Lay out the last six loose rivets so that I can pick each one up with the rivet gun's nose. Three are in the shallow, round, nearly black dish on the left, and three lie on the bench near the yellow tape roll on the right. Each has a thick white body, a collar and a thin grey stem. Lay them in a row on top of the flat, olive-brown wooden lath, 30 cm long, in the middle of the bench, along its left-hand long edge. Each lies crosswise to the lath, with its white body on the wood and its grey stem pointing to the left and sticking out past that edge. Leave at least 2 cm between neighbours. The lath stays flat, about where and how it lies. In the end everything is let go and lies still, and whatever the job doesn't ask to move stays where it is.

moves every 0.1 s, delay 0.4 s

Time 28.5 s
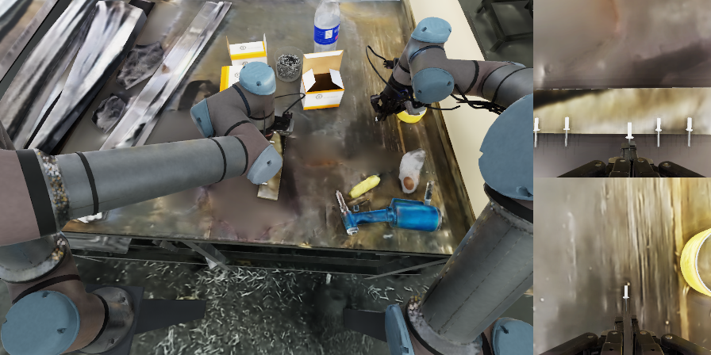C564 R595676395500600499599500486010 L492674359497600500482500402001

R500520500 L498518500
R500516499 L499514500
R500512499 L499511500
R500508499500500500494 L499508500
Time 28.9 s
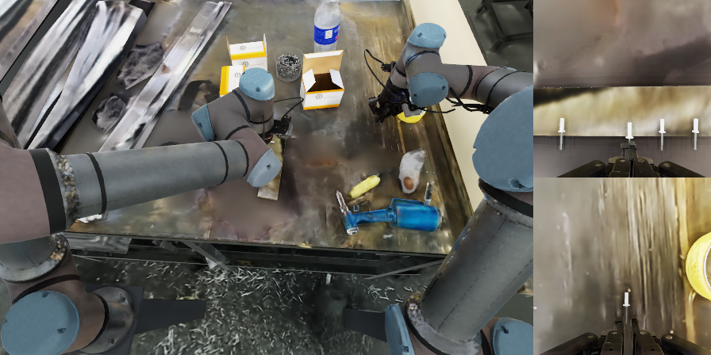C564 R595680397500600500599500486010 L492678359497600500482500402001

R500506499500500500494 L499505500
R500504499500500500490 L499504500500500500514
R500503499500500500490 L499503500500500500510
R500501499500500500494 L499502500500500500510
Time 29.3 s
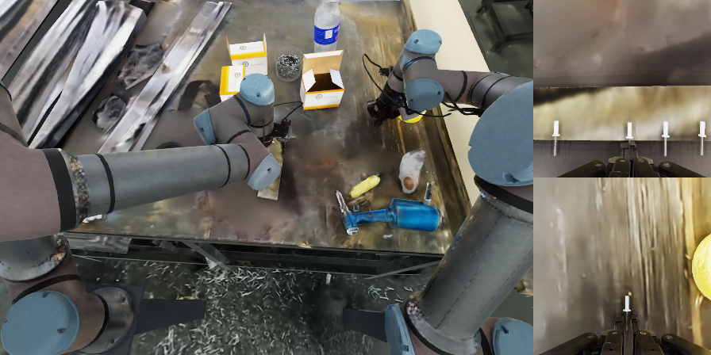C564 R595684397500600500599500485010 L492682359497600500482500402001

L499501500500500500510
R500496499 L499495500500500500505
R500492499 L499489501
R495478498500502500500 L495474501500500500540
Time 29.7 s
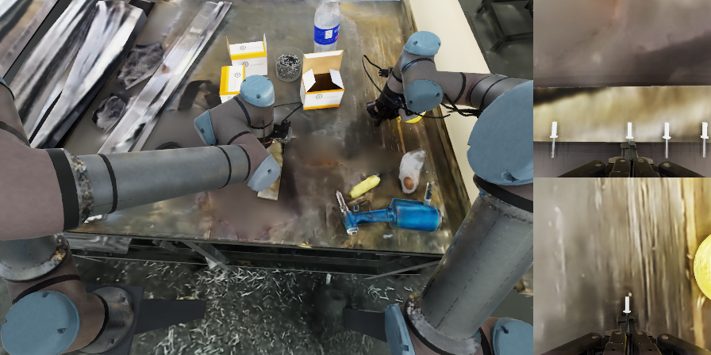C564 R595685397500600500599500485002 L492683359497600500482500402003

R490465496500504500499 L491459501500500500540
R474456493500511500499 L477445502500500499540
R459453489500518500499 L462436502500500499540
R437461483500528500499 L439439503500500499540
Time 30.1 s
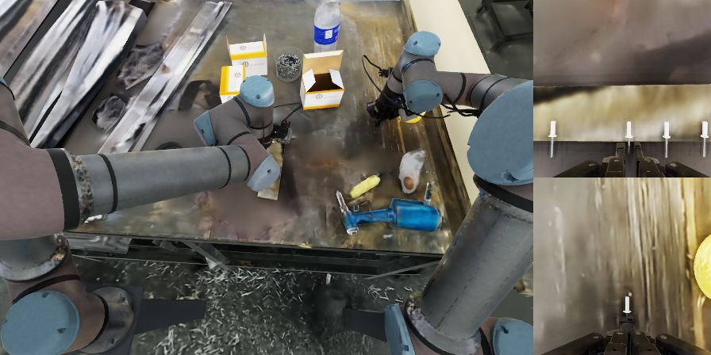C564 R595685397500600500599500485001 L491683359497600500482500402011

R420470479500536500499 L420444503500500499540
R406480475500542500499 L405460503500500499540
R398487472500546500499 L395472503500500499537
R393492471500548500499 L391484503500500499534
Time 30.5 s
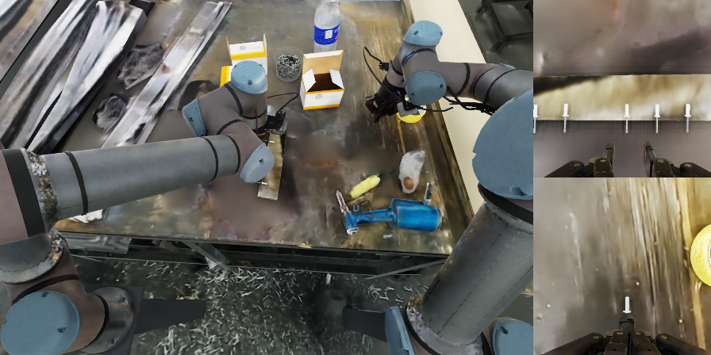C564 R590676395499600499597500477001 L486671360497600500482500402039

R391495469499549500499 L389491503500500499523
R390496469499549500499 L397495503500500498509
R390497469499549500499 L406497503
R390500469499549501499 L426497502
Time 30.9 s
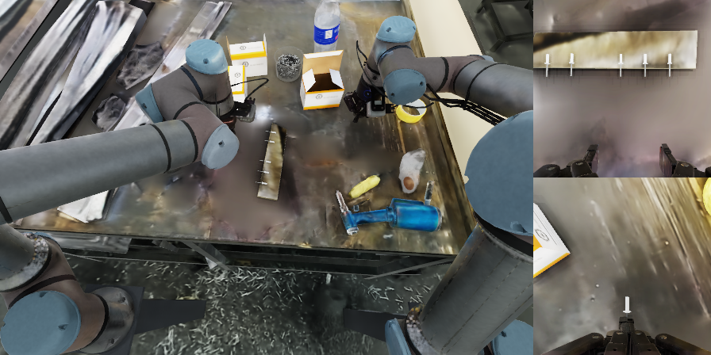C564 R568671390499600499585500447001 L465661361498600500482500402071

R389499469500550501499 L443498501
R390501469500550501499 L464498500
R390502469500549501499 L479498500
R399506471500545501499 L489498500
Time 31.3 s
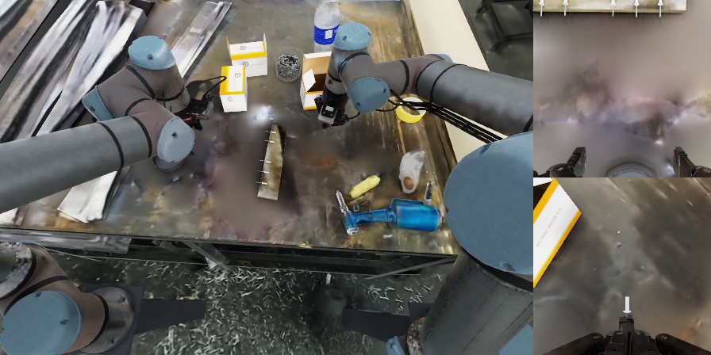C564 R542670383499600499556500417001 L440660362499600500482499402087

R407509473500541500499 L495498500
R427510479500532500499 L498498500
R444509484500525500499 L499498500
R465507490500516500499
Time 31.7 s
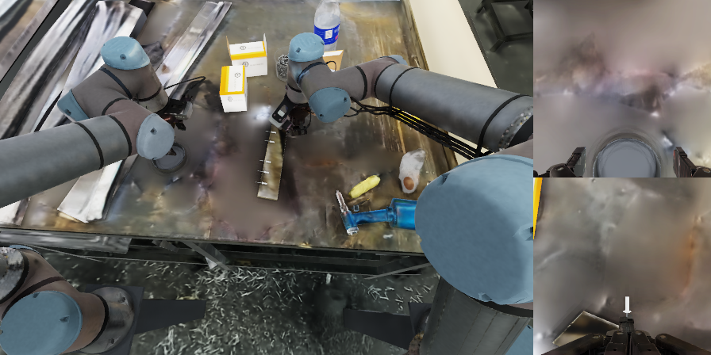C564 R516670376498600500518500402001 L429660362500600500482500402087

R479504494500510500499
R489502497500505500499
R495501498
R498500499
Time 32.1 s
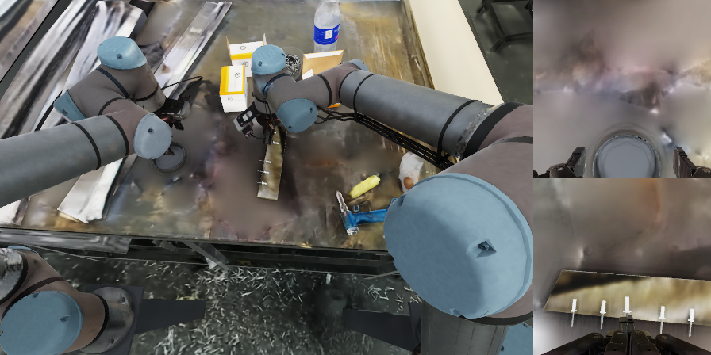C564 R497673370498600500489500401001 L428659362500600500482500402087

hold
hold
hold
hold
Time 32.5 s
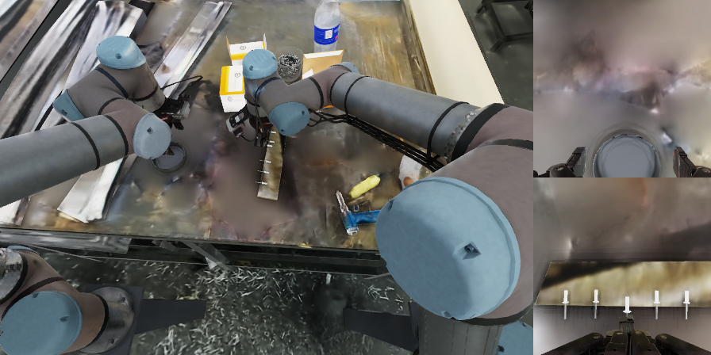C564 R493674369498600500483500402001 L428659362500600500482500402087

R501503501
R501507501
R502512501
R502516500
R502520500
R502521500
R502519500
R502517500
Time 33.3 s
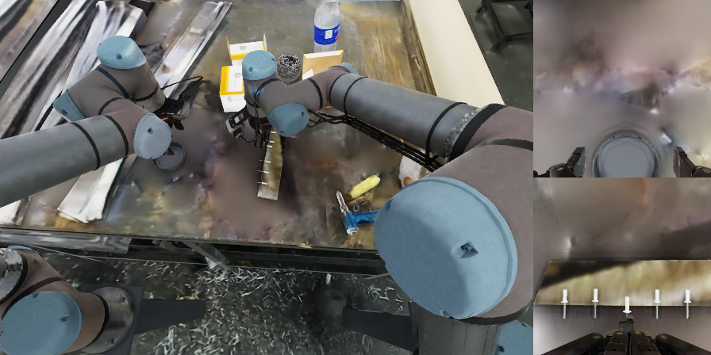C564 R493675369497600501483500402001 L428659362500600500482500402087

R501514500
R501511500
R501507500
R501505499
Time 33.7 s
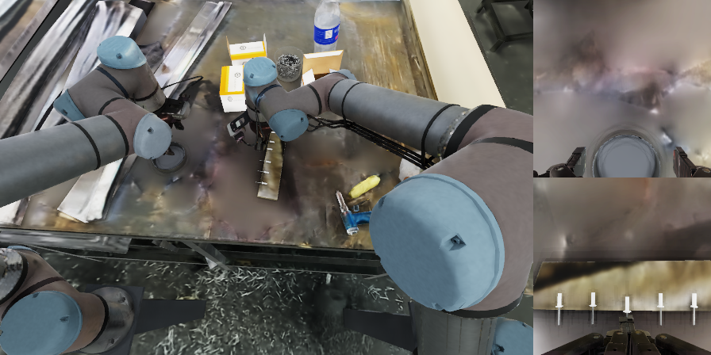C564 R493679369497600501483500402001 L428659362500600500482500402087

R501503499500500500514
R501503499500500500510
R501502499500500500510
R501501500500500500510
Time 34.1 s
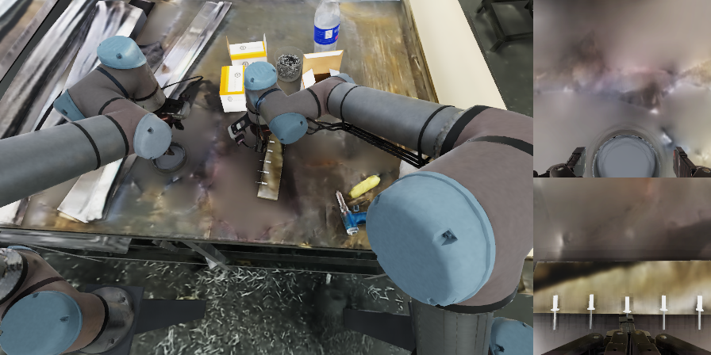C564 R493681369497600501483500402001 L428659362500600500482500402087

R501496500
R501490500
R500475500499500500540
R499460499500500500540
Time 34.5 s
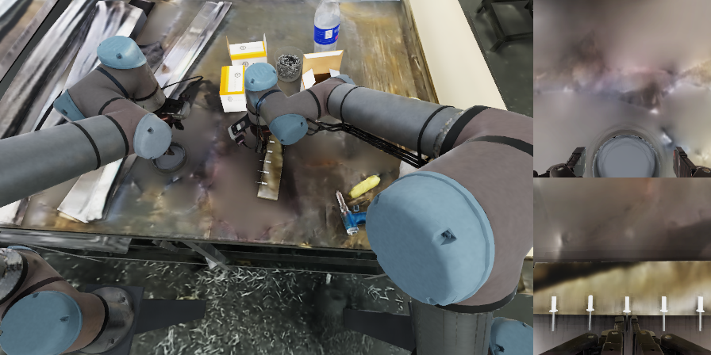C564 R493682369497600501483500402009 L428659362500600500482500402087

R496444499500500500540
R495435497500500499540
R493437495500500498540
R491442494500500498540
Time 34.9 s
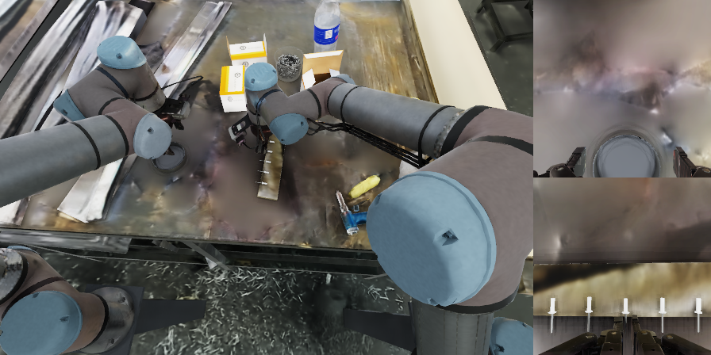C564 R493681369498600500483500402011 L428659362500600500482500402087

R492457495500500498536
R493470495500500499536
R495481497500500499529
R497488498500500500515
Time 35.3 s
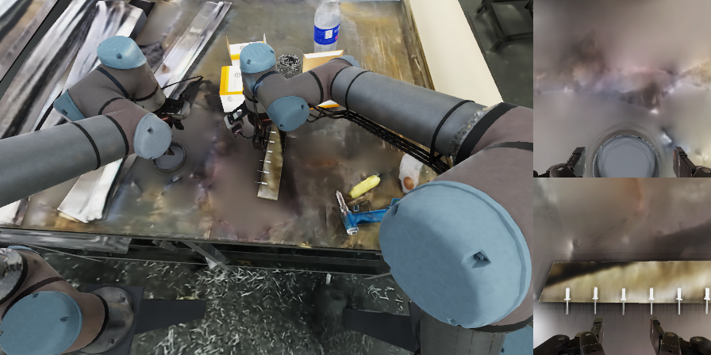C564 R492668368499600500483500402051 L428659362500600500482500402087

R498492499
R499494500
R499495500
R499495500
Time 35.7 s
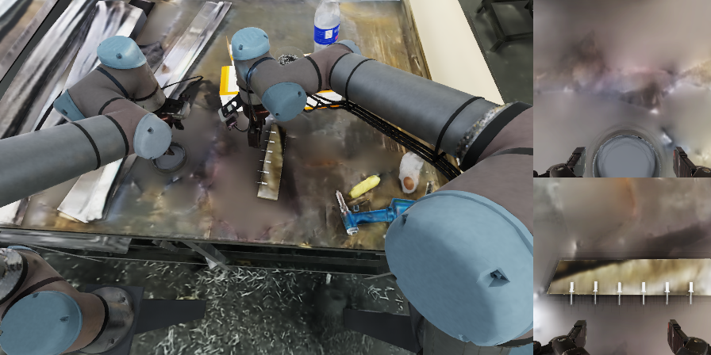C564 R491660367500600499483499402085 L428659362500600500482500402087

R499496500
R499498500
hold
hold
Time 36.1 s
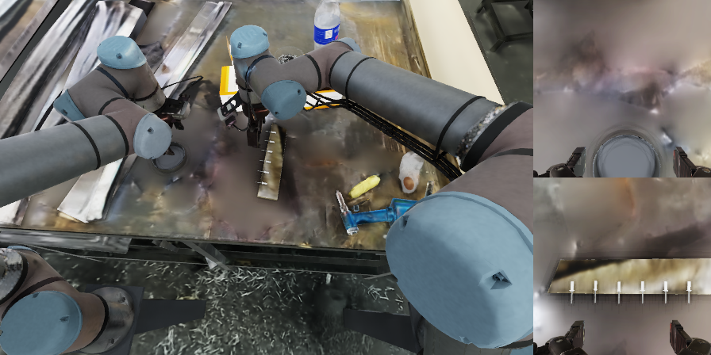C564 R491659367500600499483499402087 L428659362500600500482500402087

hold
hold
hold
hold
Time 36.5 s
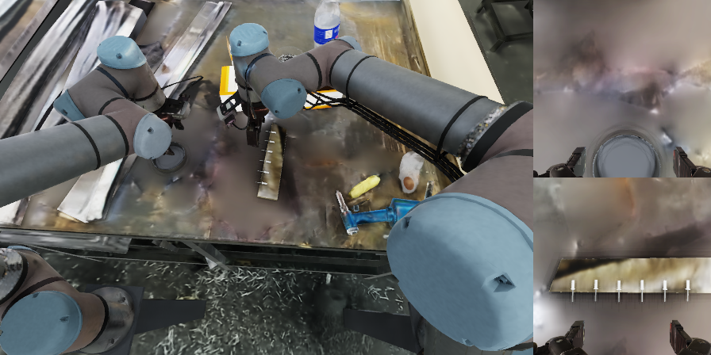C564 R490658367500600500483500402087 L428659362500600500482500402087

hold
hold
hold
hold
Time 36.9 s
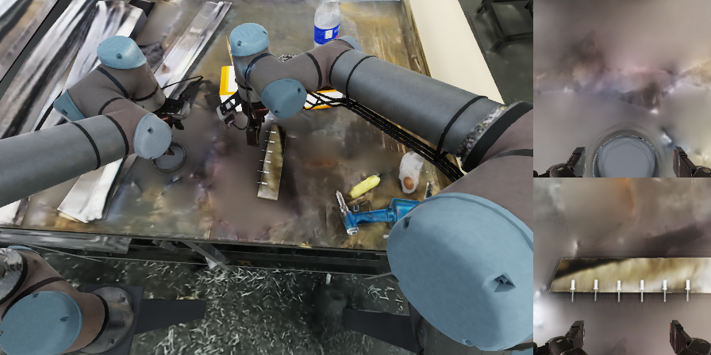C564 R490658367500600500483500402087 L428659362500600500482500402087

hold
hold
hold
hold
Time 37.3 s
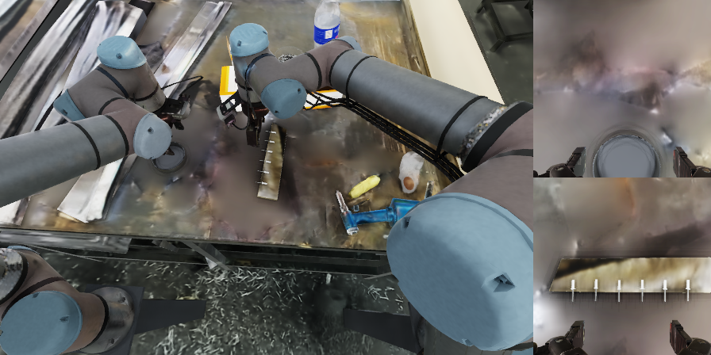C564 R490658367500600500483500402087 L428659362500600500482500402087

done
